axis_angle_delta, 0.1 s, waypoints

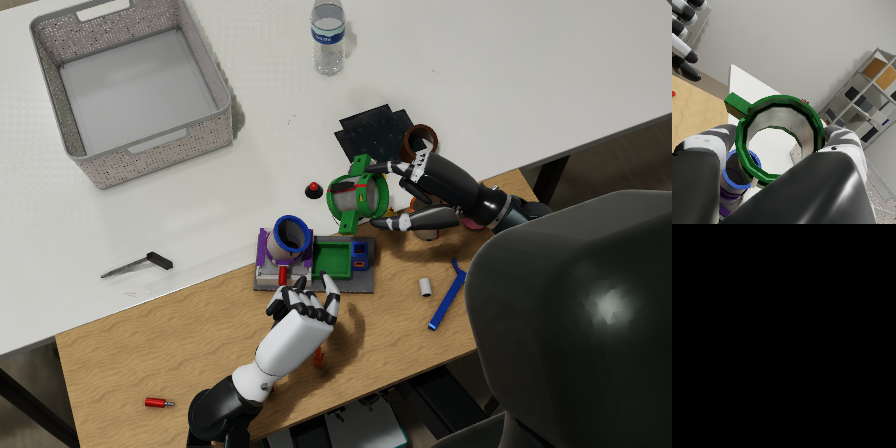R 453 -57 251, 27 96 -2, 77 -21 61, 63, tips -19 31 218, -12 107 212, -21 60 145, -42 70 137, -64 81 133. L 380 60 217, 77 -62 -14, -37 -62 69, 30, tips 24 92 185, 17 143 182, 26 99 132, 45 106 120, 66 117 112. Camera -4 184 1107, 44 -18 -88, -38 -93 0

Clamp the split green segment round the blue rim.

right position: 0.0 0.0 0.0; rotation: 0.56 0.81 0.19 0.4; gripper: 1.7; thumb: 0.0 0.0 0.0; index: 0.0 0.0 0.0
left position: 0.9 -3.6 1.1; rotation: 0.31 -0.50 -0.81 6.8; gripper: 3.9; thumb: 0.0 0.1 0.0; index: 0.0 0.0 0.0
